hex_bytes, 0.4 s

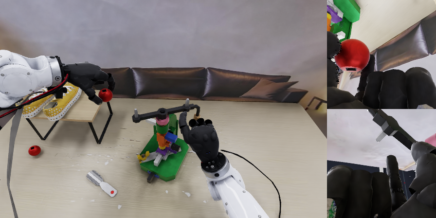R 61 408 383, -55 4 83, -5 100 -8, 27, tips -43 -129 195, -22 -158 195, -42 -128 96, -29 -131 86, -8 -124 83. L -204 375 465, 47 86 -19, 38 -1 92, 43, tips -24 122 204, -15 174 190, -28 134 93, -16 135 89, 2 128 78. Camera 686, -1 69 73, 100 1 0

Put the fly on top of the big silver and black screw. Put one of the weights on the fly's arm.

94483A77D73077E991A7B7F38138077F57F080A8008008008008008008008008005E08B38C78027FF809FFF800800800800800800800800800800800800800800800
